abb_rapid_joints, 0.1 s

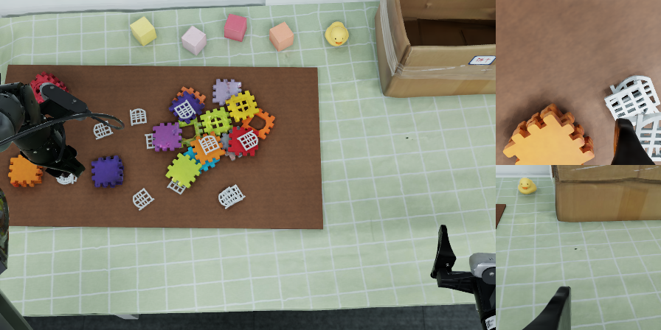R joints -3 -1 2 0 25 -3, 171 -313 179, 92 -8 -39, -6 -100 5, 100. L joints 9 111 -64 -2 47 42, 336 341 62, -2 0 -100, -56 -83 1, 30. Camera -3 24 971, 34 -1 -94, -2 -100 0
T_ROB_R: MoveAbsJ [-3.3,-0.9,2.5,-0.2,24.6,-2.8], vmax, fine, tool0;
T_ROB_R: g_MoveTo 99.8;
T_ROB_L: MoveAbsJ [8.8,111.1,-64.4,-1.6,47.5,42.2], vmax, fine, tool0;
T_ROB_L: g_MoveTo 29.6;

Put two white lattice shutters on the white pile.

T_ROB_L: MoveAbsJ [8.9,111.4,-64.1,-1.5,46.5,42.3], vmax, fine, tool0;
T_ROB_L: g_MoveTo 17.8;
